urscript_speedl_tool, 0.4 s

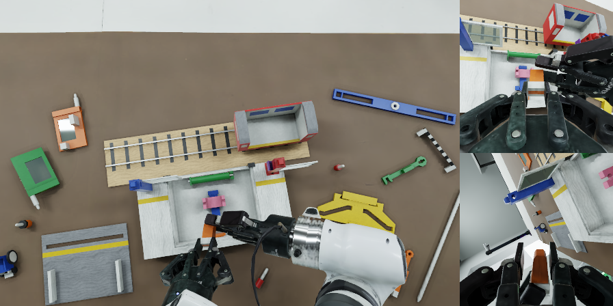R -24 667 -43, -90 40 15, 32 86 -40, 30. L -38 648 -86, 19 79 58, 95 -29 9, 26. Camera 873, 1 99 15, 100 -1 0

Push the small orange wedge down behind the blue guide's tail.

speedl(in_tool([0.000, 0.000, 0.000, 0.00, 0.00, 0.00]), a=5) # right
rq_move(169) # right
speedl(in_tool([0.000, 0.000, 0.000, 0.00, 0.00, 0.00]), a=5) # left
rq_move(254) # left
